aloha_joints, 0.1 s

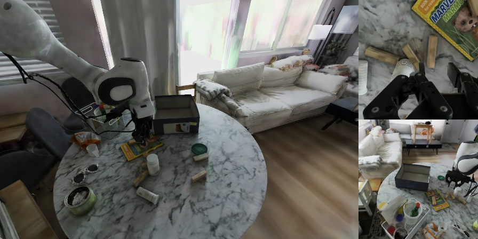R joints -12 15 0 -123 -1 138 59, 555 -120 127, -2 -1 -100, 94 33 -2, 41. Camera 239 -525 582, 68 47 -57, 57 -82 0
[-0.206, 0.259, -0.005, -2.139, -0.022, 2.413, 1.026, 0.47]

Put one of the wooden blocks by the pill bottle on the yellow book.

[-0.206, 0.283, -0.004, -2.135, -0.003, 2.444, 1.039, 0.47]
